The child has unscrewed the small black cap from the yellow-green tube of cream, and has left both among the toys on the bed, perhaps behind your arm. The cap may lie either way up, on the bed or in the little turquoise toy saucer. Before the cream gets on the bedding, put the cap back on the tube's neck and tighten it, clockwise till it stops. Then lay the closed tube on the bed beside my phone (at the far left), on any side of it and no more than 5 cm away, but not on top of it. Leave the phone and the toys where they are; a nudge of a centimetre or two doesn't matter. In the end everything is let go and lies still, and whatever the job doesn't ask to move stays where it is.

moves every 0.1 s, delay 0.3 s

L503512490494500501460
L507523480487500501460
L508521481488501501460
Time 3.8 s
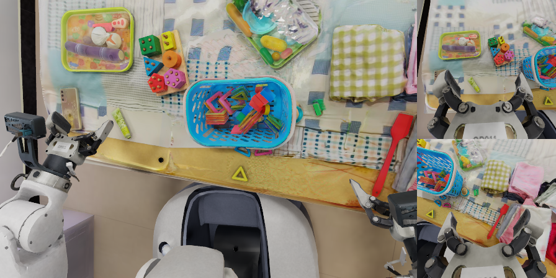C609 R541622228482559579597497524127e538578102 L393619248504559580599506491126e388578118

L508520483489501501460
L508525479487500501460
L507521482489500501460
L508521482489501501468
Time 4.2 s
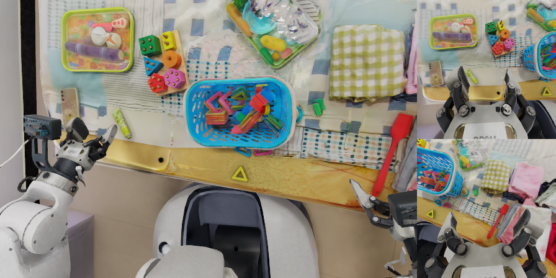C609 R541622228482559579597497524127e538578102 L395627241503571571599506490077e389578117

L508525479486501501481
L507521482488500501493
L507520483489500502500
L509525479487500502500
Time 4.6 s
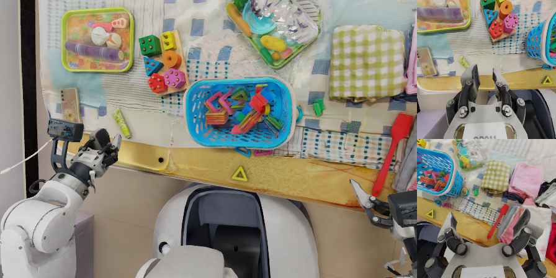C609 R541622228482559579597497524127e538578102 L397637231502582557599506488026e390578118

L508522483489500501500
L507521483489501501500
L507525480486501501500
L507522483488500501500
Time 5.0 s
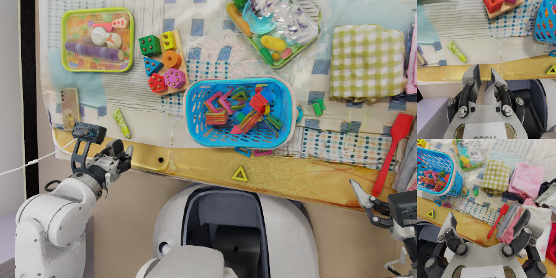C609 R541622228482559579597497524127e538578102 L400646223500591541599506487022e392578120

L507521484489500501500
L507523483488501501500
L507522484489501501500
L504512492494500501500
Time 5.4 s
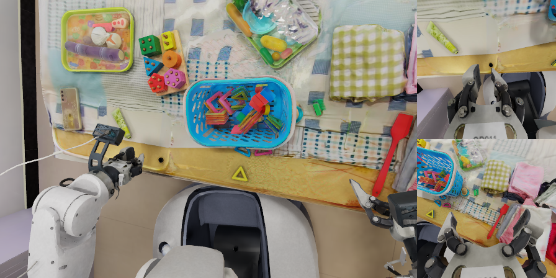C609 R541622228482559579597497524127e538578102 L402655215499597524599505485022e393579123

L502511496495500501500
L501513497494500501500
L502513496494500500500
L502510497495500500500
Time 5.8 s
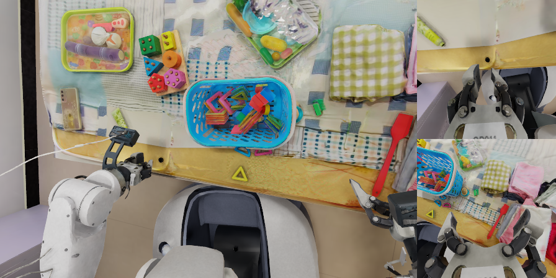C609 R541622228482559579597497524127e538578102 L404662209498599512599504484022e395579127

L502508498496500500500
L502507499497500500500
L501507498497500500500
L501507498497500501500
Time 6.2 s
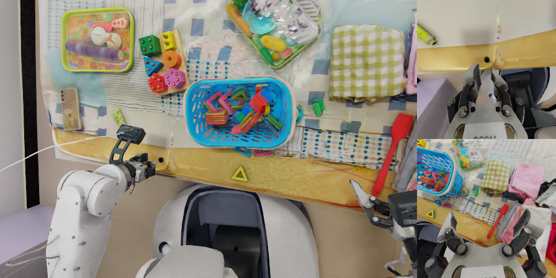C609 R541622228482559579597497524127e538578102 L405666207497600504599503484022e395580131

L502507498497501501500
L502504499
hold
hold
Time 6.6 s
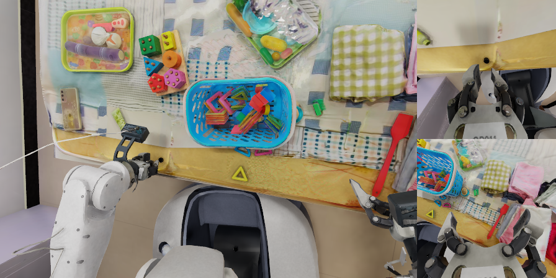C609 R541622228482559579597497524127e538578102 L405669206497600500599503484022e396580134

hold
L500506500
L500511500
L500512500
L500510500
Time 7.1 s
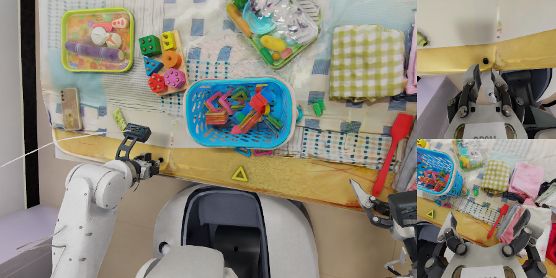C609 R541622228482559579597497524127e538578102 L405670206496600499599504483022e396580135

L500506500
L500506500
L500507501
L500506500
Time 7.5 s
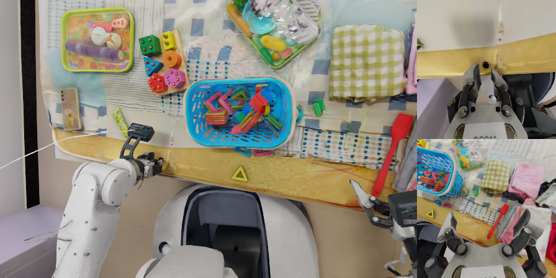C609 R541622228482559579597497524127e538578102 L405674206496600499599504483022e396579136

L500505500
L500505501
L500503501
hold
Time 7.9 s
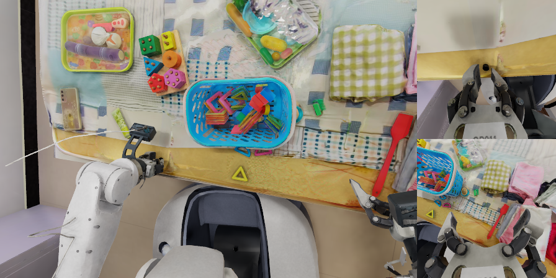C609 R541622228482559579597497524127e538578102 L405676206496600499599504483022e397579137

hold
hold
hold
L500501500
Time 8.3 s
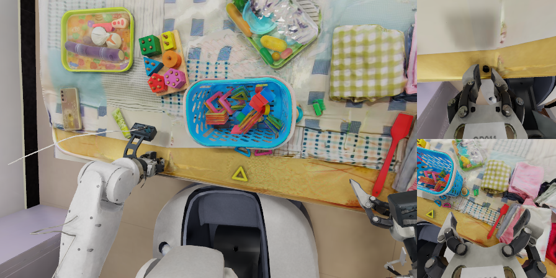C609 R541622228482559579597497524127e538578102 L405677206496600499599504483022e397579138

L500501500500500500478
L500501500500500500478
L500500500500500500487
L500500500500500500487
L500500500500500500487
L501488498500505500490
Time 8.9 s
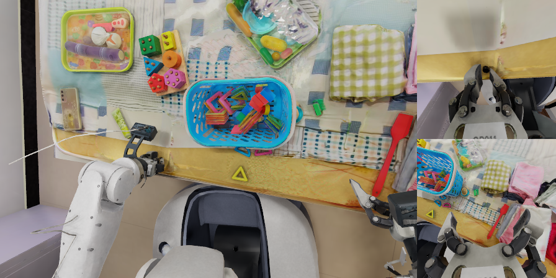C609 R541622228482559579597497524127e538578102 L405678206496600499599504483015e396579138

L501476497500511500490
L500475497500516500490
L501478496500518500490
L502481495500519500490
L503483495500519500490
L505486494500519500490
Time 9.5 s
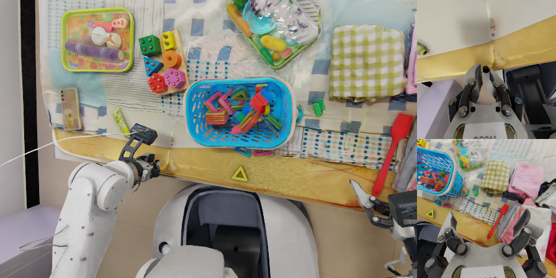C609 R541622228482559579597497524127e538578102 L405669205496600499594503466015e394579135

L507488494500519500490
L510491494500519500490
L512493494500519500490
L515496493500519500490
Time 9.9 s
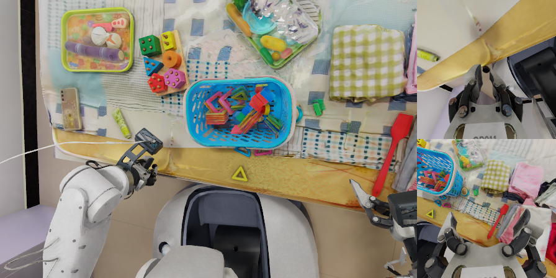C609 R541622228482559579597497524127e538578102 L406663204497600501581503441015e390579132

L517498493500519500490
L522500494500519500490e493498507
L524501497500519500490e494498511
L527504498500520500490
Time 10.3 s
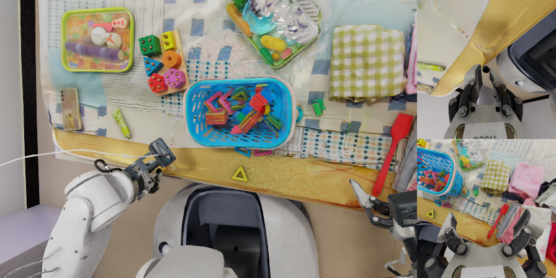C609 R541622228482559579597497524127e538578102 L411660202497600502561503421015e387579132

L529506500500520501490
L533507501500519501490
L534506503500518500490
L521504502500511500490e498497520
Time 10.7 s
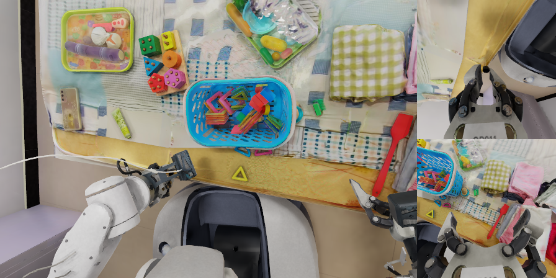C609 R541622228482559579597497524127e538578102 L421661201497600502537503407015e386578136

L516504503500510500490e495496522
L514506504500512501490
L517506503500511500490
L513504503500507500490
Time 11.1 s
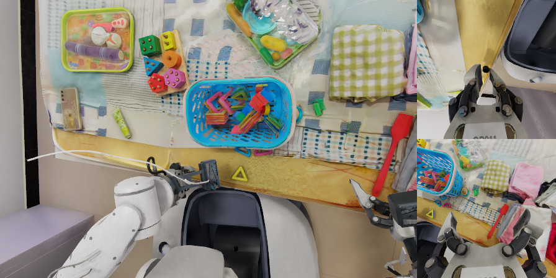C609 R541622228482559579597497524127e538578102 L432664202499600503516503401015e389578143

L509504503500507501490e498495518
L508503503500507500490e496494519
L504503504501506501490
L503504503500505501490
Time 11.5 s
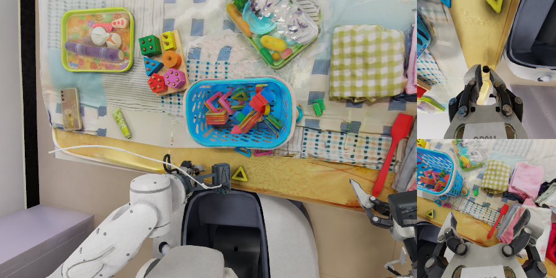C609 R541622228482559579597497524127e538578102 L438666204499600503503503400015e390577149

L505503502500506500490
L506502503500505500490e498494516
L505503502500504500490e497493517
L499502503501503501490
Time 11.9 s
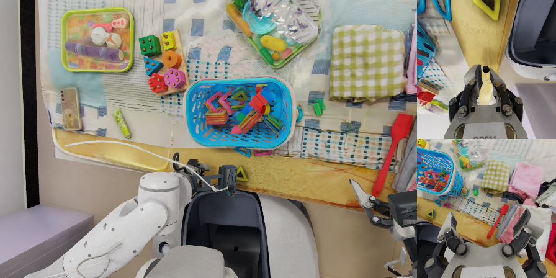C609 R541622228482559579597497524127e538578102 L441667205499600503494503400015e390575155

L498501500
hold
hold
hold
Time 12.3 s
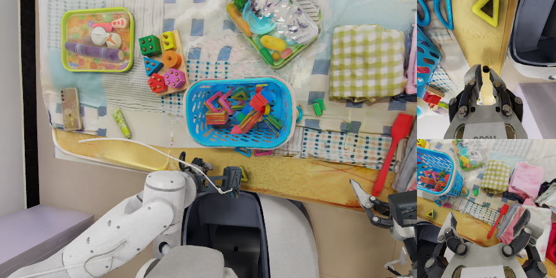C609 R541622228482559579597497524127e538578102 L443668206499600504488504401015e389573159

R485500497504496502460 L499492498495495496490
R470500495508491505460 L500484497491491492490
R473504493506493505460 L498487501494493494490
R474504493506493504460 L499487499493493494490e487494508
R466502493508491505460 L500484495490491492490e483492511
